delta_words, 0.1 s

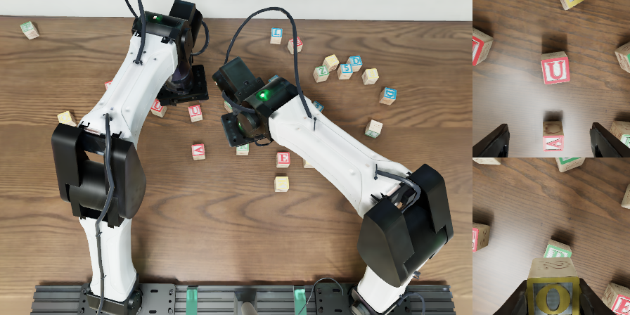R 28 670 293, -12 96 25, 94 3 34, 30. L -99 669 368, 3 100 7, 99 -4 15, 55. Camera 787, 2 95 32, 100 -2 0

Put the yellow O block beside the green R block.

R right 3 near 35 tipaway 1 cw 14 tipleft 3 close 15 L right 18 down 23 away 17 tipnear 3 ccw 4 tipleft 1 close 1
